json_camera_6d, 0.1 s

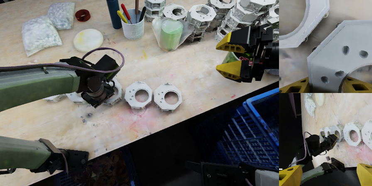R 217 -93 344, -81 -12 58, 42 57 71, 69. L -160 23 563, -10 26 96, 76 -61 25, 37. Camera 554, -3 -41 -91
{"right": {"position": [0.217, -0.093, 0.344], "rotation": [0.413, -0.815, 0.408, 0.422, 0.568, 0.707], "gripper": 0.069}, "left": {"position": [-0.160, 0.023, 0.563], "rotation": [-0.647, -0.751, 0.136, 0.756, -0.606, 0.247], "gripper": 0.037}}

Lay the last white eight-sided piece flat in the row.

{"right": {"position": [0.217, -0.093, 0.344], "rotation": [0.411, -0.815, 0.408, 0.423, 0.567, 0.707], "gripper": 0.070}, "left": {"position": [-0.160, 0.027, 0.564], "rotation": [-0.648, -0.747, 0.147, 0.756, -0.607, 0.245], "gripper": 0.071}}
